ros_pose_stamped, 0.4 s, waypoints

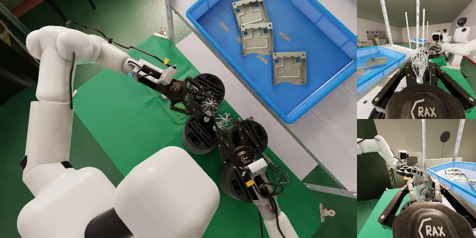R 438 3 394, 26 96 8, 96 -26 -1, 49. L 436 65 391, 33 -94 2, -94 -33 0, 47. Camera 240 -7 1109, 14 15 -98, 75 -66 0
right_pose: {position: {x: 0.4376, y: 0.0031, z: 0.3941}, orientation: {x: -0.543, y: -0.409, z: -0.581, w: 0.448}}
right_gripper: {position: 0.0486}
left_pose: {position: {x: 0.4361, y: 0.0647, z: 0.3914}, orientation: {x: 0.572, y: -0.406, z: 0.582, w: 0.411}}
left_gripper: {position: 0.0471}

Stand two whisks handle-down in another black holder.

right_pose: {position: {x: 0.4371, y: 0.0046, z: 0.3318}, orientation: {x: -0.574, y: -0.411, z: -0.565, w: 0.427}}
right_gripper: {position: 0.0451}
left_pose: {position: {x: 0.4369, y: 0.0669, z: 0.3358}, orientation: {x: 0.606, y: -0.419, z: 0.552, w: 0.391}}
left_gripper: {position: 0.0434}
